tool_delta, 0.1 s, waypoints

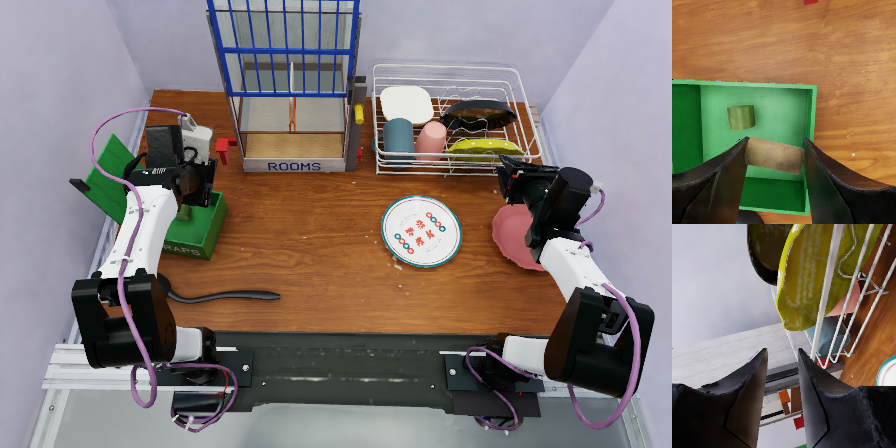R 401 736 566, 0 29 96, 0 96 -29, 24. L -267 800 515, 2 78 63, 98 10 -16, 41. Camera 934, 4 87 48, 100 -5 0

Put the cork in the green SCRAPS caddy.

R500500500500500500499 L466463497492483503485
